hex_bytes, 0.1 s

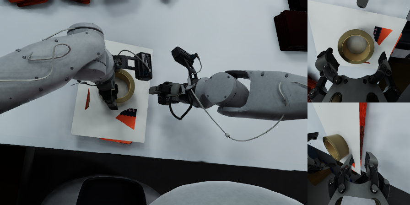R 254 790 236, -48 85 20, 86 50 -7, 36. L 125 775 239, 39 92 2, 9 -1 -100, 120. Camera 874, 29 93 24, 95 -30 0

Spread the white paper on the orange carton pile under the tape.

82686C701800800800B387A87E56D981E8577BC000
